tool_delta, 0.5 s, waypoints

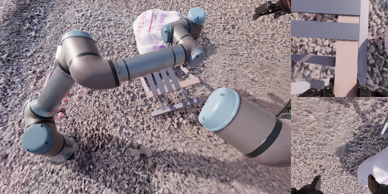R 499 469 614, -7 87 48, -100 -3 -9, 88. L 210 757 603, 1 100 0, -33 1 94, 37. Camera 894, -2 89 45, 100 2 0

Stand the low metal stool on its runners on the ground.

R500500500 L497500508500501500463
